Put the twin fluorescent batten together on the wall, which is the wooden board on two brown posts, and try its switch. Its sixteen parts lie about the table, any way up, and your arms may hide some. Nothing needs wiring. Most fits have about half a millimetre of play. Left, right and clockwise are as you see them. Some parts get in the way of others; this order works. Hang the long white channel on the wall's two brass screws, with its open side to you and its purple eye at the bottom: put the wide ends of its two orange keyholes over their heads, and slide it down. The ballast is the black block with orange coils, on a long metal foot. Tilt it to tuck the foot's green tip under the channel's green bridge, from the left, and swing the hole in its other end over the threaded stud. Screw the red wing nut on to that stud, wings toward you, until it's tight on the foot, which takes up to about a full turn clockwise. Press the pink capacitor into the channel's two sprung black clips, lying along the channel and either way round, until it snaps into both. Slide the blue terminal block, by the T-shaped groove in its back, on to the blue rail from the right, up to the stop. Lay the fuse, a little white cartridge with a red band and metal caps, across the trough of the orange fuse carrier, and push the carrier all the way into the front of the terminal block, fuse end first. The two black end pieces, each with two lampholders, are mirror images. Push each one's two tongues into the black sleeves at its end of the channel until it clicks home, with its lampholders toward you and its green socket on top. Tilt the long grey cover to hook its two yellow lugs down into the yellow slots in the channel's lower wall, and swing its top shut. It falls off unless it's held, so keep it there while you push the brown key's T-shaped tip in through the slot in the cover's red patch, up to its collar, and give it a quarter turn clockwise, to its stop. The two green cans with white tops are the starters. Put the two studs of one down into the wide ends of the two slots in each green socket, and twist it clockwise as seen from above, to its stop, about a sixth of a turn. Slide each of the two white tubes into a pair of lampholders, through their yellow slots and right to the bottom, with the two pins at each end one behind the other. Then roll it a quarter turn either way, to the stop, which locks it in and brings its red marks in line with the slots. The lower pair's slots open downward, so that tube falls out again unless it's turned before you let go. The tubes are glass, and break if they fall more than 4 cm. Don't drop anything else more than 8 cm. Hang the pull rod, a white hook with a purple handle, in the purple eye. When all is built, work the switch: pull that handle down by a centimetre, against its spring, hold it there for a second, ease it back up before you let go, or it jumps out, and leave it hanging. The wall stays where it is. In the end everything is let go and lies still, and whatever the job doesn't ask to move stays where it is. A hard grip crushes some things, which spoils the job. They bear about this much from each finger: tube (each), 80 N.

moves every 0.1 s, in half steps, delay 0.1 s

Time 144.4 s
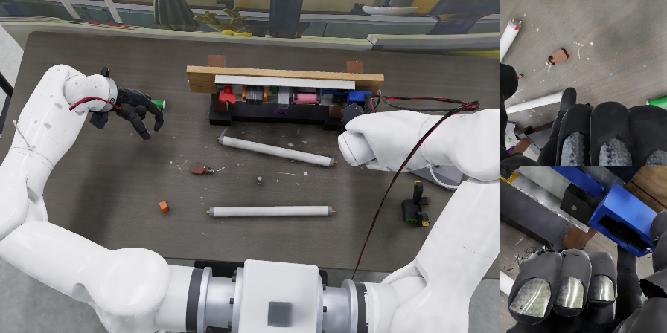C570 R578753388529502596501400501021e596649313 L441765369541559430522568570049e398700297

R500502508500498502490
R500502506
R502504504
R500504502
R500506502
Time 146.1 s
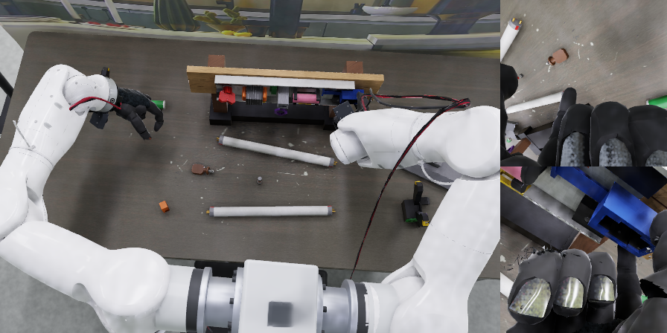C570 R574754389529502596502400501021e594651315 L441765369541559430522568570049e398700297

R474500502
R474500502
R472500502
R472500502
R472500500
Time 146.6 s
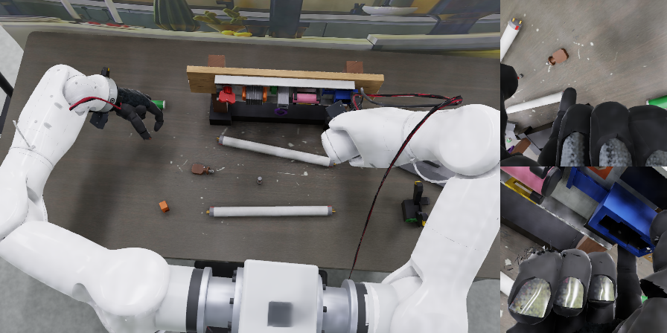C570 R569754389529502596501400501021e591651316 L441765369541559430522568570049e398700297

R474500500
R476500501
R480500501
R484500501
R484500499e480494501
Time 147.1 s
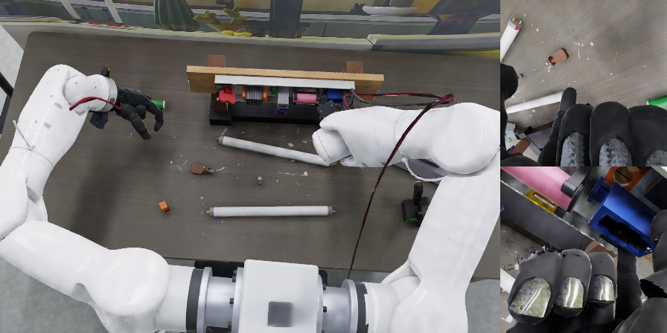C570 R565754390529502596502400501021e589652317 L441765369541559430522568570049e398700297

R484500499e478494501
R484500501
R490498501
R490500501
R490500501
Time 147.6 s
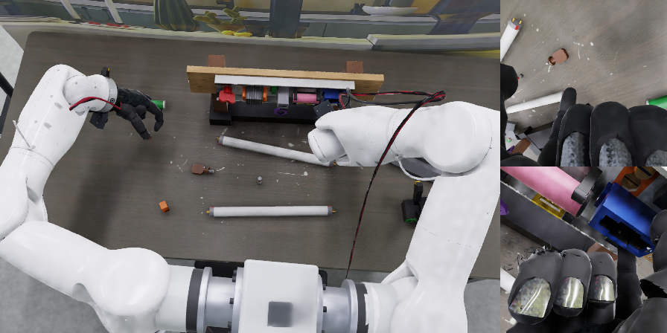C570 R563754390530501596501400501021e586651318 L441765369541559430522568570049e398700297

R490500501
R490500501
R490500501
R490500499
R490500499
R490500501500498500515
R490500501500498500515
R490500501500498502513
R498498500
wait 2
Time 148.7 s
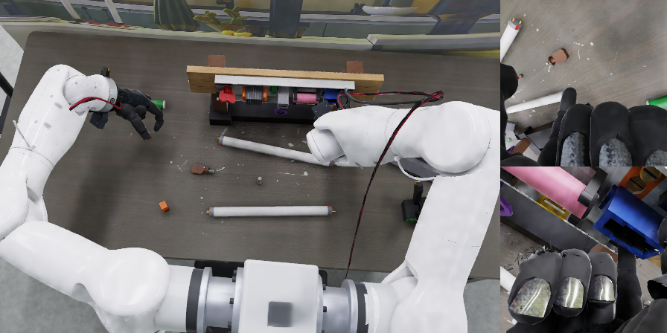C570 R562754390529502596501400501029e586651318 L441765369541559430522568570049e398700297

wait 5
R502490472
R505482444
R508478427498500500500
R505484454
R491494454492508506500e497478486
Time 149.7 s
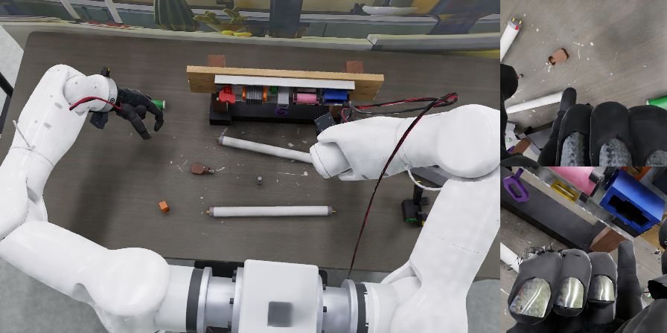C570 R563752378528503596502400502030e589648314 L441765369541559430522568570049e398700297

R481500443485516511500e493480488
R475498445487512511500
R475500445485514511500
R474504439481518513500e496488492
R475504449485514513500e486484493
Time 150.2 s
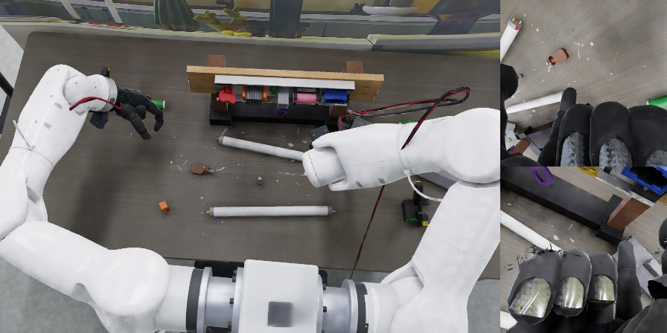C570 R559753365540518590512402515030e590645312 L441765369541559430522568570049e398700297

R473500454489512511500
R473504444483518513500
R475504449485514511500
R475506449485514511500e486486493
R472508440483518513500e479482491
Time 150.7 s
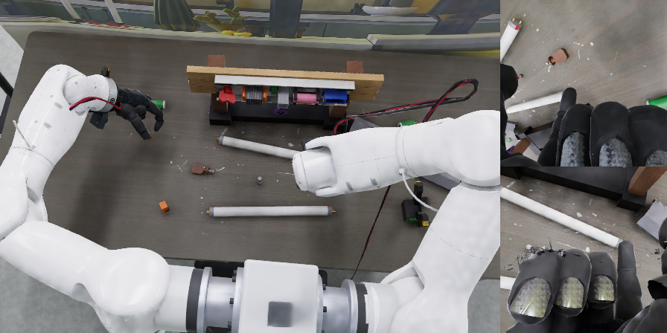C570 R552755352549536579526407526030e590644312 L441765369541559430522568570049e398700297

R477502455489512511500
R473502456487514513500
R467504446481520515500e496494496
R471502458487514513500e486488495
R468500466489514513500
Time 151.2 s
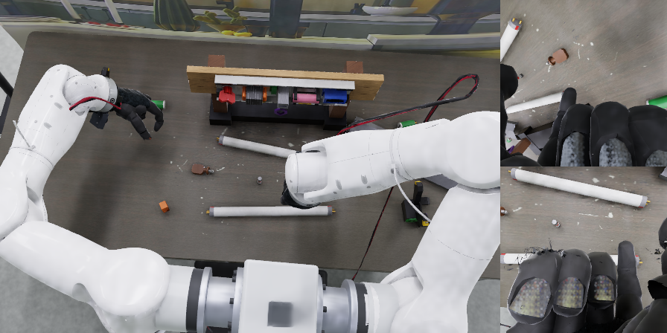C570 R545756338555553564542416534030e588642311 L441765369541559430522568570049e398700297

R459500456483520517500
R466500470489514513500
R462498474491516515500
R450498465485522519500
R463498476491514513500
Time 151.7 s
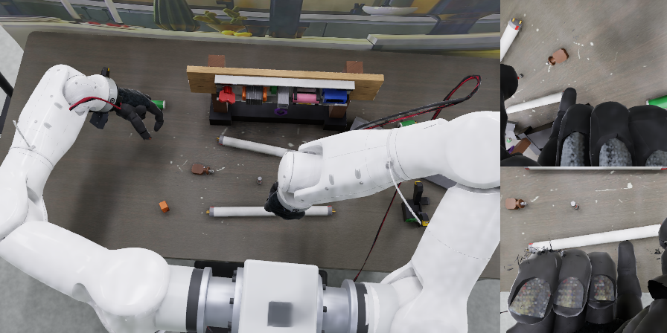C570 R536757328556567548558426536030e588643311 L441765369541559430522568570049e398700297

R461496478491514515500
R448498467485522519500
R463498478491514513500
R463498478491514513500
R450498467485522519500
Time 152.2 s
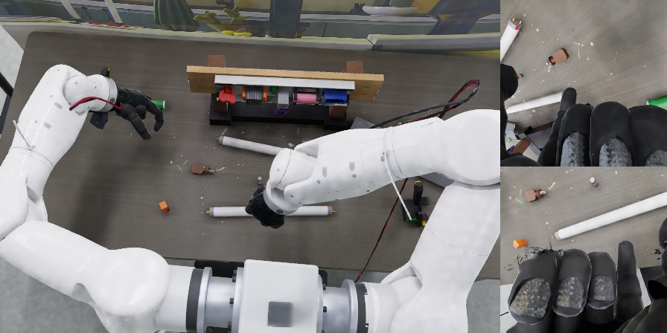C570 R525756322553579533572438533030e588645313 L441765369541559430522568570049e398700297

R463498478491514515500
R463498478491514515500
R450496467485522519500
R464498474489514513500
R465498476489516513500
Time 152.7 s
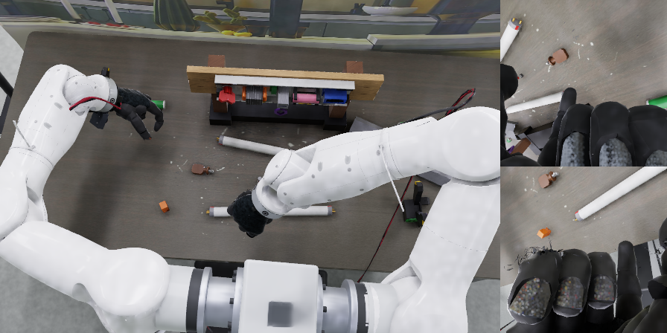C570 R514756314544588515585453526030e588649316 L441765369541559430522568570049e398700297

R456498473485522517500
R467500480489514513500e509526513
R473500488491514511500e509528513
R469498490489518513500
R469496492491516511500
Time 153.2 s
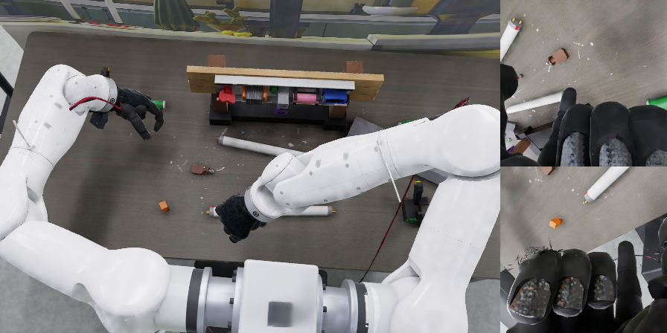C570 R505755310535594500593466516030e589654318 L441765369541559430522568570049e398700297

R480498495494510506500
R482498497494508506500
R484500499494510506500
R484498501494510506500
R486498501494510506500
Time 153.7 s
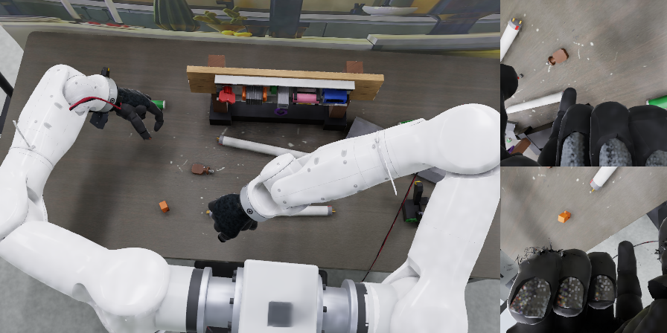C570 R500755308528596492596473509030e589657320 L441765369541559430522568570049e398700297

R486498501494510506500
R486498501494510506500
R490498501496506504500
R496498502
hold
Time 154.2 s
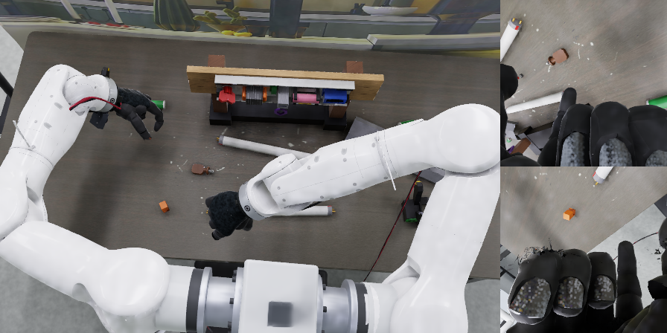C570 R497755308523596486597477503030e590660321 L441765369541559430522568570049e398700297

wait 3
R480498503490514507500
R460498506485526513500
R454498509483530517500
R454498507481530517500
R454496507481530517500
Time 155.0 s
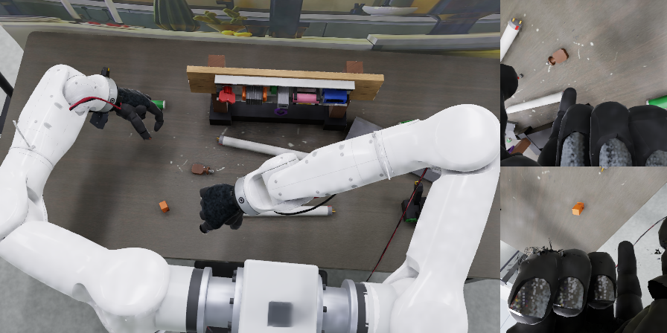C570 R489754310508595471598487485030e590666323 L441765369541559430522568570049e398700297

R454496507483530517500
R456496505483530517500e507556512
R456498505481530517500e507560510
R456502507481530517500
R459506510481530517500
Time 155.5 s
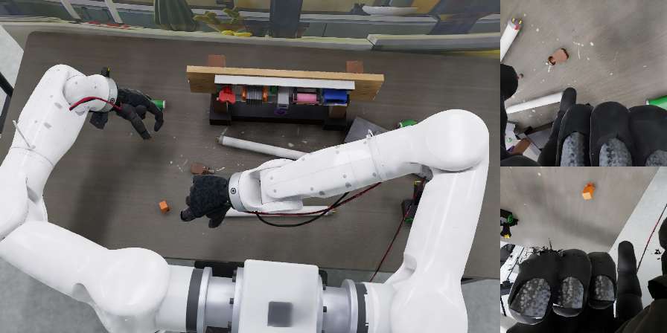C570 R478753312486590458592497462030e591677325 L441765369541559430522568570049e398700297

R463518512479530515500
R465528516477528513500
R469540520475528514500
R473546526475528514500
R478556529473528512500
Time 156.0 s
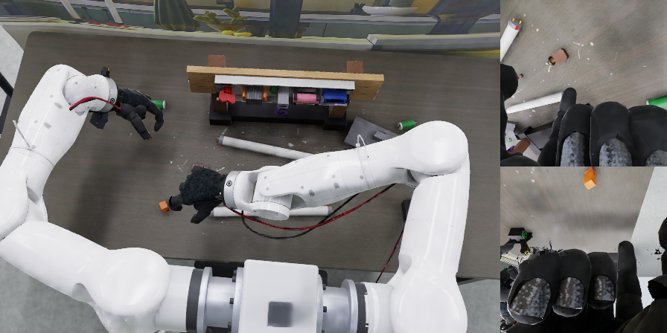C570 R470759317462577449580499440030e590693326 L441765369541559430522568570050e398700297

R478558531473528510500
R478560533473528510500
R478560533475526510500e493584476
R480560531473526510500e492584470
R478558531473528512500
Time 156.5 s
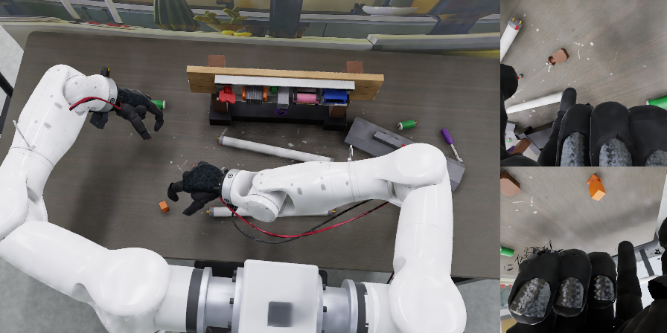C570 R464775326441558444562488422030e588713322 L441765369541559430522568570050e398700297

R476558531473528512500
R478560531473526512500
R487536519484516507500
R489532517486514505500
R483532519484516507500
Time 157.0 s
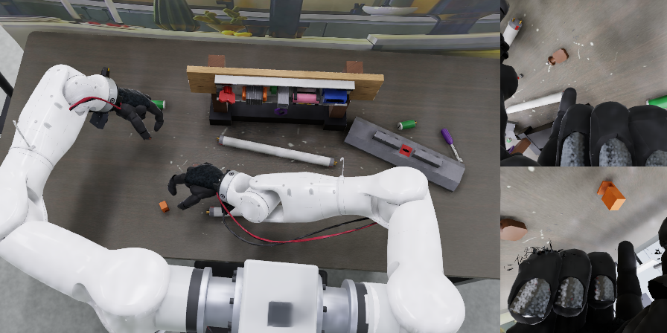C570 R460785332427543447548477415030e584726316 L441765369541559430522568570050e398700297

R485538519484516507500
R493522510490510505500
R492516508492508502500
R490514509492508502500
R490516509492508504500
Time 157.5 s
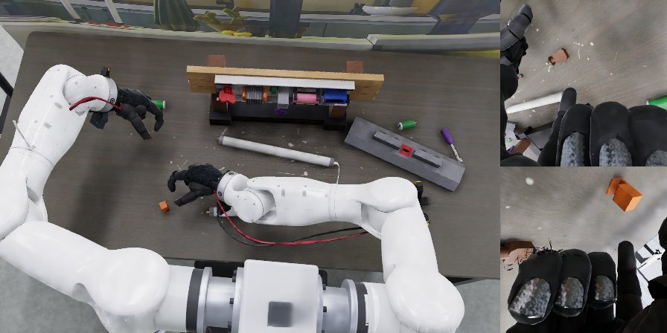C570 R457792336419534451540470413030e581732312 L441765369541559430522568570050e398700297

R492514506492506504500
R494514506494506502500
R494512506494506502500
R494512506494506502500
R494510506494504502500
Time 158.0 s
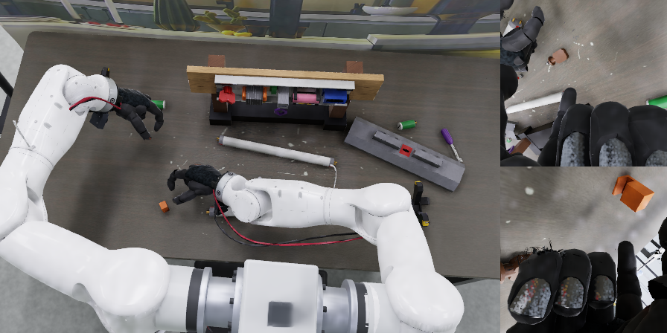C570 R456795338416530454536466413030e578735310 L441765369541559430522568570050e398700297

R494504502
Re498508492
R498500496e500508492
hold
hold
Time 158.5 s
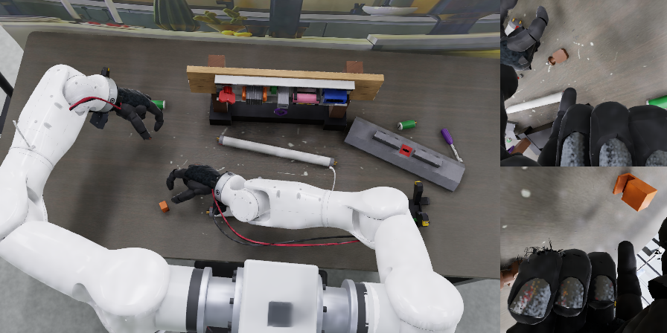C570 R455796339415528455535465413030e577737309 L441765369541559430522568570050e398700297

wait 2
R487510491
R477522483500502500500
R481516485
R485516485
R483516489502502500500
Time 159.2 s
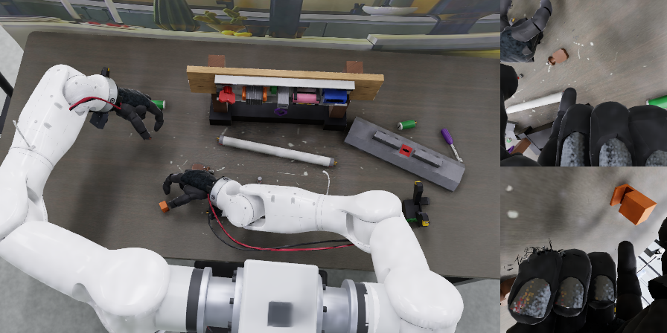C570 R452799336415528456534465413030e574739307 L441765369541559430522568570050e398700297

R481518485
R489510491
R492508494
R490508493
R489510489
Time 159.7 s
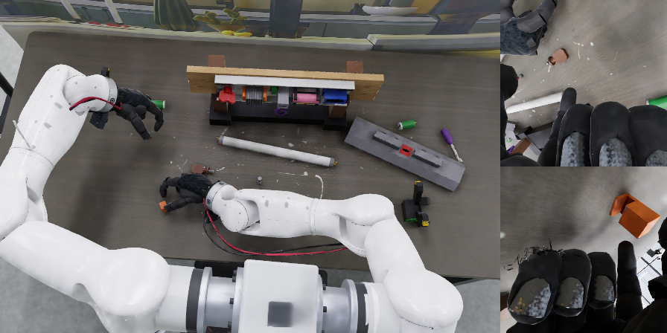C570 R450802334415528456533465412030e571740306 L441765369541559430522568570050e398700297

R489510491
R489508491
R490506493
R494504494
R496502498
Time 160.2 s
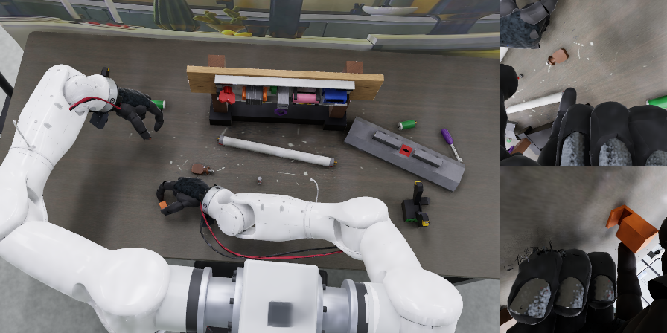C570 R447804333415528456534465413030e568741304 L441765369541559430522568570050e398700297

hold
hold
R498498498500502500468
R498498498500502500468
R500500498500500500485
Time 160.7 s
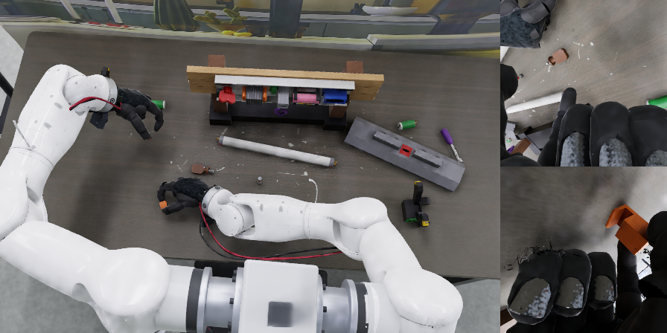C570 R447804332414528457533465412018e568741304 L441765369541559430522568570050e398700297

R500500500500500500486
R500500500500500500486
R500484500
R500466500
R500452502
R500450504
